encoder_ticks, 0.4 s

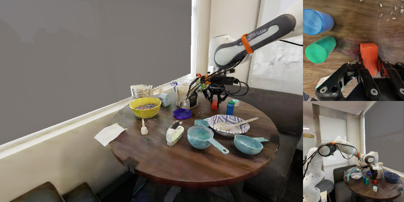R joints -33 17 21 -105 -8 120 69, 604 -149 17, -1 1 -100, 98 22 -1, 30. Camera 302 599 374, 68 -63 -38, -70 -70 -9
1672,2239,2287,855,1959,3411,2835,30

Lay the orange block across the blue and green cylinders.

1672,2230,2286,849,1961,3409,2833,0
